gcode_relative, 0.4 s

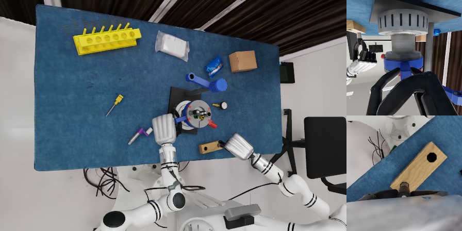R 275 -156 63, -11 8 -99, 61 79 0, 18, tips -9 99 114, -28 115 144, -26 72 85, -38 80 64, -56 81 57. L 385 92 117, 33 -92 -22, 94 33 1, 17, tips 21 98 106, 48 121 135, 41 79 83, 54 82 67, 68 86 54. Camera 345 507 967, 6 -42 -91, -1 -91 42

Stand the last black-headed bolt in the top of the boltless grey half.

T1 G91 G1 X-0.3 Y0.3 Z27.3 A0.0 B-0.2 C-0.1 S0.0
T2 G91 G1 X0.0 Y0.0 Z0.0 A0.0 B0.0 C0.0 S0.0
